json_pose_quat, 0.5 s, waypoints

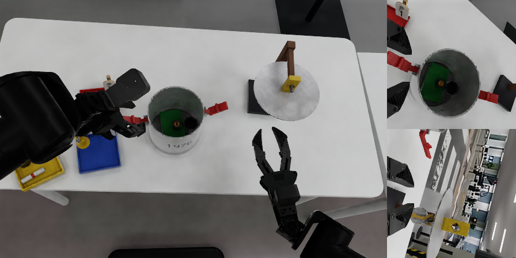R 468 -255 165, 99 10 -4, 11 -97 22, 27. L 496 95 207, 39 -37 -84, -85 -49 -18, 43. Camera 168 21 962, 36 -9 -93, -2 -100 8
{"right": {"position": [0.468, -0.255, 0.165], "rotation": [0.043, 0.713, 0.116, 0.690], "gripper": 0.027}, "left": {"position": [0.496, 0.095, 0.207], "rotation": [0.058, 0.820, -0.500, 0.272], "gripper": 0.043}}

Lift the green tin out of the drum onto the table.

{"right": {"position": [0.488, -0.293, 0.152], "rotation": [0.032, 0.707, -0.029, 0.706], "gripper": 0.026}, "left": {"position": [0.527, 0.018, 0.196], "rotation": [0.074, 0.776, -0.604, 0.165], "gripper": 0.044}}
